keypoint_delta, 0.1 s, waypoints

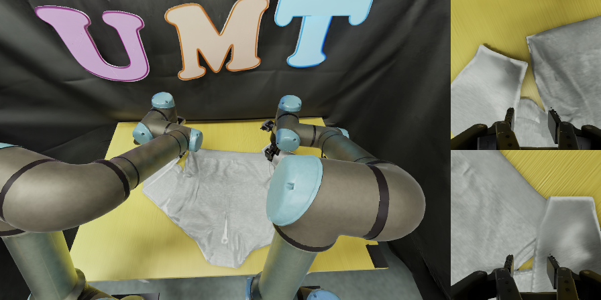R 228 798 578, 0 100 1, 74 0 68, 44. L -221 801 590, -1 100 -1, 92 0 -39, 44. Camera 901, 1 79 61, 100 -1 0

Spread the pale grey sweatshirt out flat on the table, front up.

R500502509501500506498500496 L499502507499500500501499505
